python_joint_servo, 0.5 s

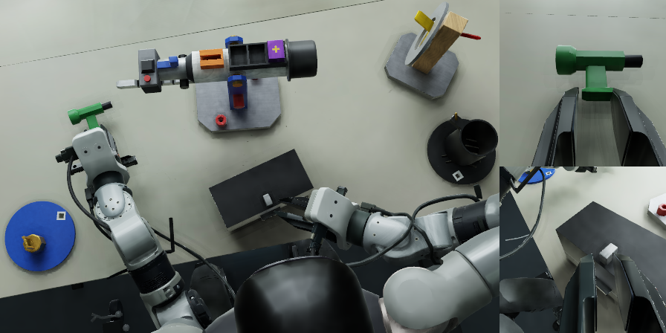R joints -78 -85 132 -53 51 -22 -24, 170 -29 105, 47 78 -42, 84 -54 -7, 13. L joints -17 3 21 -12 12 45 -12, 372 243 34, 90 17 -41, 15 -99 -8, 22. Camera 77 42 933, 20 -4 -98, -21 -98 0
right.servo_j([-1.365, -1.478, 2.307, -0.917, 0.893, -0.376, -0.420])
right.gripper.move(0.013)
left.servo_j([-0.293, 0.044, 0.366, -0.208, 0.205, 0.777, -0.217])
left.gripper.move(0.022)

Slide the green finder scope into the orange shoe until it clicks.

right.servo_j([-1.284, -1.194, 2.147, -0.768, 1.113, -0.606, -0.485])
right.gripper.move(0.035)
left.servo_j([-0.240, 0.086, 0.635, -0.409, -0.131, 1.023, -0.643])
left.gripper.move(0.000)
